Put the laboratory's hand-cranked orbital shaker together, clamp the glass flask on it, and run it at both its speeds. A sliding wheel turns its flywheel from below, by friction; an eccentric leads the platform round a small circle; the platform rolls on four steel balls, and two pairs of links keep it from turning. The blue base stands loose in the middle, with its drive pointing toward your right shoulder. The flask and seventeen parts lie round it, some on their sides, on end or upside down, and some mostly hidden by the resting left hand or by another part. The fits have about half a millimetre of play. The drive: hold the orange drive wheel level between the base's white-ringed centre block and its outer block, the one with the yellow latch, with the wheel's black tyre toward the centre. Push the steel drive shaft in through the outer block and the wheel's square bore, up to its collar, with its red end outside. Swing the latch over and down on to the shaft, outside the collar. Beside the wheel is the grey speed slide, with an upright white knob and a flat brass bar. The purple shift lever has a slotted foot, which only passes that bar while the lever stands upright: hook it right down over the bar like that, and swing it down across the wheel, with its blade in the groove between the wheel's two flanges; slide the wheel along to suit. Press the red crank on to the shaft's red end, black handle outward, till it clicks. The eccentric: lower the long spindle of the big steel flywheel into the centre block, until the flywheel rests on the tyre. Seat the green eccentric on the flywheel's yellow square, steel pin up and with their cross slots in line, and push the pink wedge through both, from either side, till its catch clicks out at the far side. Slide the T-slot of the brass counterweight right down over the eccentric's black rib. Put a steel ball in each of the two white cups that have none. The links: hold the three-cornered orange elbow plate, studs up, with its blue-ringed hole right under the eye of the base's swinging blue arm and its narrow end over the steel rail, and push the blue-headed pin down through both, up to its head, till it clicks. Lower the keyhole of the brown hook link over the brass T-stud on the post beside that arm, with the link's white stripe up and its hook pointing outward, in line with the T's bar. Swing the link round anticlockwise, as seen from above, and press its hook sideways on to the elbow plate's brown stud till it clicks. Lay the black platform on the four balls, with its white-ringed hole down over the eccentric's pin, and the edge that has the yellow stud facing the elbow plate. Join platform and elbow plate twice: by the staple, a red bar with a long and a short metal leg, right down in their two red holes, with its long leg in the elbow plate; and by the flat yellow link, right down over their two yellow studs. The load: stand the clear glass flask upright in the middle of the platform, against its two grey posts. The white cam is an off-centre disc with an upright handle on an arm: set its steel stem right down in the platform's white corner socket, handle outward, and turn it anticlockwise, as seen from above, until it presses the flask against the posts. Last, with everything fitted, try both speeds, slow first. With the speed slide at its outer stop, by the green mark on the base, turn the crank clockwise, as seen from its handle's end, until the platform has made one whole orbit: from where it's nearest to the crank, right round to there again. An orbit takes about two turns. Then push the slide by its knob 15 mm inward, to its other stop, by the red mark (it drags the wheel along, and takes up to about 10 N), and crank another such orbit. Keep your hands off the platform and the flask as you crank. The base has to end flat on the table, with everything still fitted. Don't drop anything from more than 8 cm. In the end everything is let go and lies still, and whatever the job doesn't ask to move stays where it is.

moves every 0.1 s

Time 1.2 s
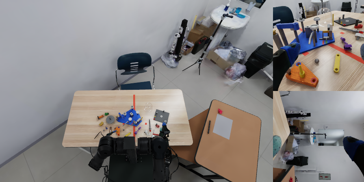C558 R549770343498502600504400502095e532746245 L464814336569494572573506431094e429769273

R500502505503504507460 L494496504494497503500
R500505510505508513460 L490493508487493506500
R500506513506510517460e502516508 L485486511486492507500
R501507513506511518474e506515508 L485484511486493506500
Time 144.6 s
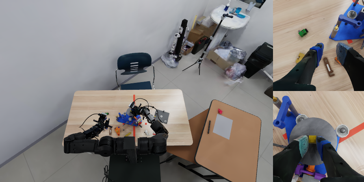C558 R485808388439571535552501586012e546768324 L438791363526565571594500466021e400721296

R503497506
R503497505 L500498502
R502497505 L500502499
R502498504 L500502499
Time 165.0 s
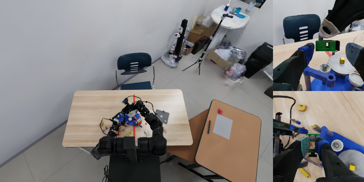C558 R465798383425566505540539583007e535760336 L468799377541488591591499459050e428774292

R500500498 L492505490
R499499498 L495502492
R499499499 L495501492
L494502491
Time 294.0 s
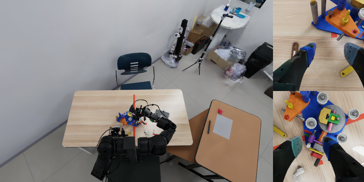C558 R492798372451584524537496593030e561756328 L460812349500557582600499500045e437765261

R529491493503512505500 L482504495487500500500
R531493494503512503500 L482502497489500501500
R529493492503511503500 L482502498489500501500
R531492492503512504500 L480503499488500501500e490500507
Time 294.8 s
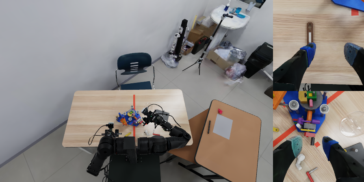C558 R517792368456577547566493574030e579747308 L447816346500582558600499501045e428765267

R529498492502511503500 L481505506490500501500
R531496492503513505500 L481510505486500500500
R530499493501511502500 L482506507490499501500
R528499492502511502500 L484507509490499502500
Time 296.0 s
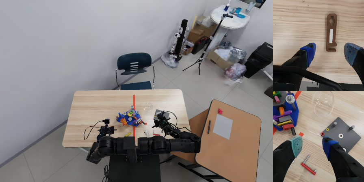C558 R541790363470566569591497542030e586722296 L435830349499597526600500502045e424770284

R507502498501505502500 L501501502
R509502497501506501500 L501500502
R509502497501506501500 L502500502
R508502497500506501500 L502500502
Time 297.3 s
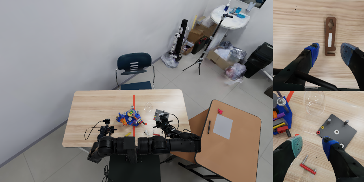C558 R545791362477564574595499531030e586721296 L436833351500596526600499503034e425771285

L503511503
L502508503
L501507503
L500508502
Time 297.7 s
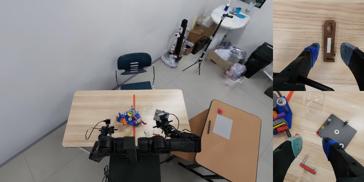C558 R545791362477564573595499531030e586721296 L436837352500596527600499503034e427773286

L500508502
L500506501
L500504502
L500504502
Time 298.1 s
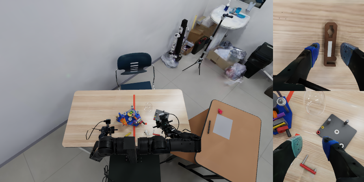C558 R545791362477564573595499531030e586721296 L436839352500596527600499503034e428773287

L500503501500500500466
L500502500500500500466
L500501500500500500479
L500501499500500500483
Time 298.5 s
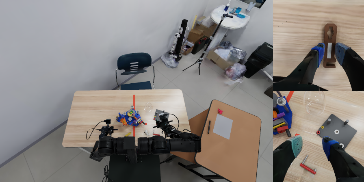C558 R545791362477564573595499531030e586721296 L436840353501596527600498503017e428773288

L500501499500500500483
L499501499500500500483
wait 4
L498488496498500500490
L497477492497501501490
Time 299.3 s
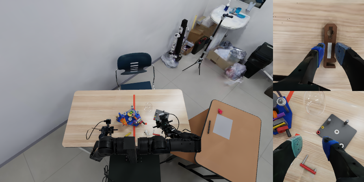C558 R545791362477564573595499531030e586721296 L437838352501597525600499502017e427773288

L501465504500509501490
L505460516502516500490
L508460522502518500490
L507459526503518501490
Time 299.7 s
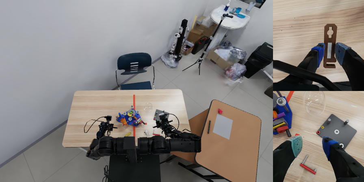C558 R545791362477564573595499531030e586721296 L439824356506597524599498483017e422770291

L509462526502518501490
L509463527502518501490
L510466528502518501490e487486534
L510469529503517501490e487483535
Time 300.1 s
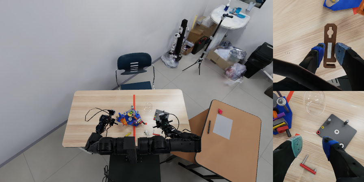C558 R545791362477564573595499531030e586721296 L444812364513596523591497459017e419767302

L506475527502518502490
L505480525502516502490
L504487517501510501490
L507494514501511500490e495487517
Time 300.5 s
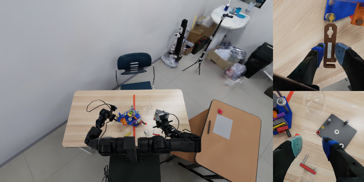C558 R545791362477564573595499531030e586721296 L446807372516596521581499441017e418764311

L507499512500514500490e494485518
L501497510501510501490
L498499509502504501490
L499504504
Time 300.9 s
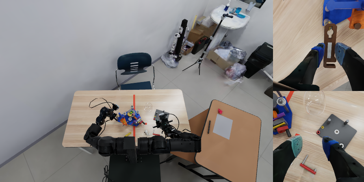C558 R545791362477564573595499531030e586721296 L448808375519596519574499432017e417760315

L499507501500502501490
L501507501e496494504
L502507500500502500490e496493504
L498505501
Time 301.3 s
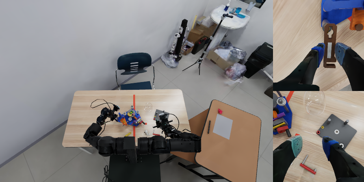C558 R545791362477564573595499531030e586721296 L449811374519597518571499430017e417760316

L497503502500501501490
L498501502
hold
L501498501
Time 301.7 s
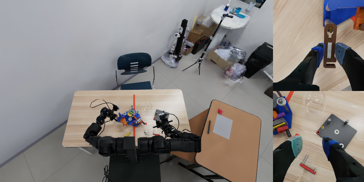C558 R545791362477564573595499531030e586721296 L448812375519597518572499430017e417759316

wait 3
L502502500501500500490
L504504500
L504506499
L503508498
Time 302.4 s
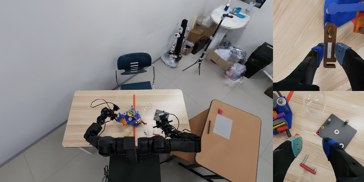C558 R545791362477564573595500531030e586721296 L449812376519596520571501429017e417760316

L501509498
L500507497
L500504497
L500502498
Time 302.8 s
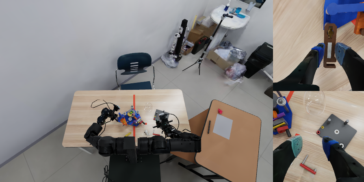C558 R545791362477564573595500531030e586721296 L449814376519596520571501430017e417760316

L500502498
L500502498
L500502498
L500502498
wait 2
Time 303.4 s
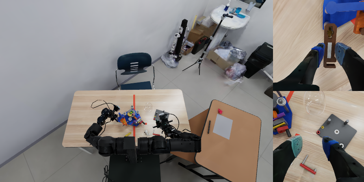C558 R545791362477564573595500531030e586721296 L449814375519596519571500430017e417760316

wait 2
L498500499
L497500499500499500490
L498501499
L499502500
hold
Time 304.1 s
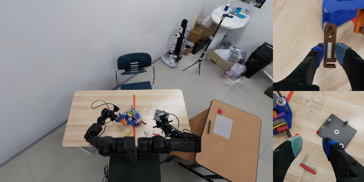C558 R545791362477564573595500531030e586721296 L449815375519596519571500430017e417760316

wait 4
L500501500
hold
hold
L500501500
hold
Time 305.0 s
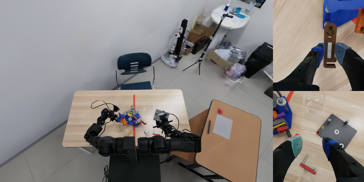C558 R545791362477564573595500531030e586721296 L448815375519596519572500430017e417760316

L500503500
L501505500
L501507499
L501509498
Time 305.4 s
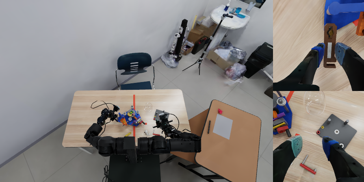C558 R545791362477564573595500531030e586721296 L449815376520596521572501430017e417761316

L500500500500500500490
L500500500
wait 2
L499499497
L498498494498500501490
L497499493497500502490
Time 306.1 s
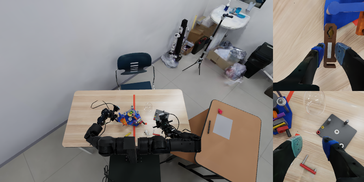C558 R545791362477564573595500531030e586721296 L448815376519596520572501431017e418761316

L498500497
L499501499
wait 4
L501500500500501499490
L503500499
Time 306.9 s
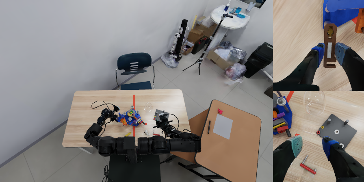C558 R545791362477564573595500531030e586721296 L448816375518596519572500430017e417761316

L502500500
hold
hold
L501500500
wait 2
L500501500
hold
L500502500
L500503500
L500505499
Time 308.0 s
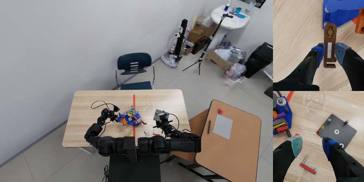C558 R545791362477564573595500531030e586721296 L449816375519596519572500430017e418761316

L500508499
L501507499
L501504499
L501502499
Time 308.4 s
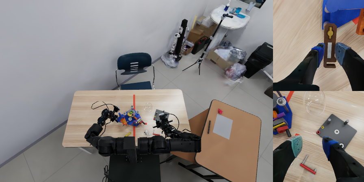C558 R545791362477564573595500531030e586721296 L449818375519596519572499430017e418761316

hold
hold
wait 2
L502498500500493499490
L504496500501485499490
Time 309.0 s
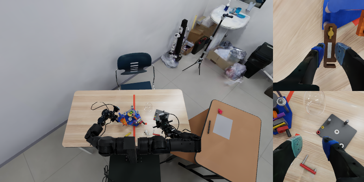C558 R545791362477564573595500531030e586721296 L449818375518596520576499435017e418762315

L503497499501488499490
L503498499500489500490
L501498500500485500490
L503498499500482500490
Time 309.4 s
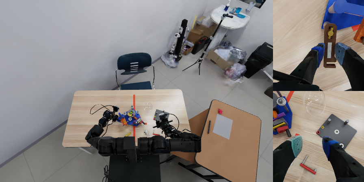C558 R545791362477564573595500531030e586721296 L450818374514596523588499452017e419763314

L503499498500482500490
L504499499500483499490
L504499499500482499490
L504499499500482499490
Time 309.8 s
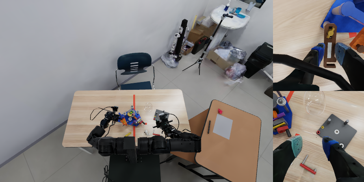C558 R545791362477564573595500531030e586721296 L451818374508596526597499477017e421766313

L504499499500482500490e503502501
L504500499500483500490e504502502
L503500500500484500490
L502500500499491500490
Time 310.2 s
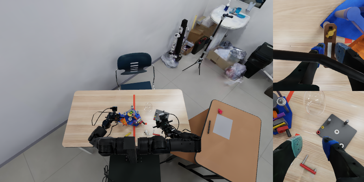C558 R545791362477564573595500531030e586721296 L452818374501596527600498500017e423767313

hold
hold
hold
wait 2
L500501500500500500514
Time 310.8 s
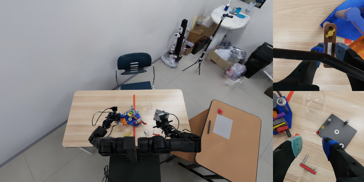C558 R545791362477564573595500531030e586721296 L452818374501596527600499501018e423767313

L499502499500501500514
L499502499500501500512
hold
hold
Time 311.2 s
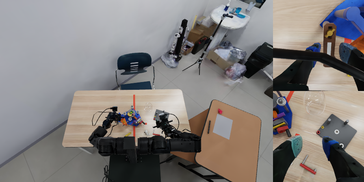C558 R545791362477564573595500531030e586721296 L452818374501596527600498500030e423767313

hold
L497487497501500501500
L496474493502499500500
L494477494510503499500
L491487495517506499500
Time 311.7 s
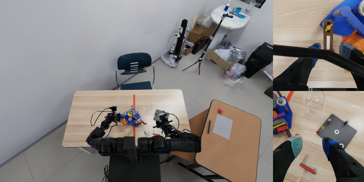C558 R545791362477564573595500531030e586721296 L452811373503593536600497497030e419765309

L489500487517508499469
L488505483515508499469
L486510482515507499482
L486512482515507499500e490490459
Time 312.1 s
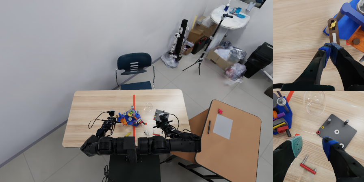C558 R545791362477564573595500531030e586721296 L448811369511581558599497485000e414762295

L487514483514507499500e494490464
L488515486514506499500
L491518497512505499500
L495519504509504500500
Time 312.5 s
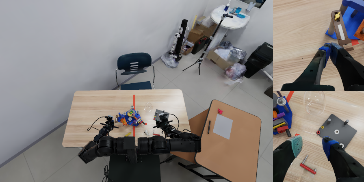C558 R545791362477564573595500531030e586721296 L445816367519567571597499476000e413761286

L499514508507502500500
L506506505503501499500
L509499504
L511497502
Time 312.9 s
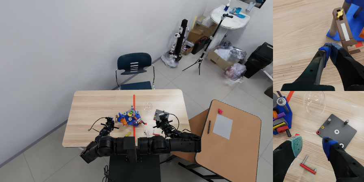C558 R545791362477564573595500531030e586721296 L446819368520565574597499475000e415763286

L511497501
L509498500
L509497501
L509498501
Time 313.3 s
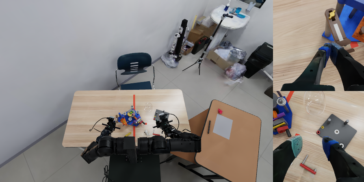C558 R545791362477564573595500531030e586721296 L449819368520565574597499475000e416764286

L510497501
L506497502
L503497503
L501498503
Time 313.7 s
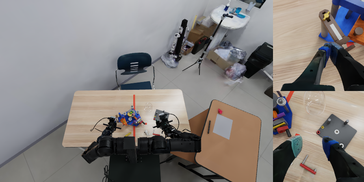C558 R545791362476564573595500531030e586721296 L451819368520565574597499475000e416765286

L501498502
L501498502
L501498502
L501498501
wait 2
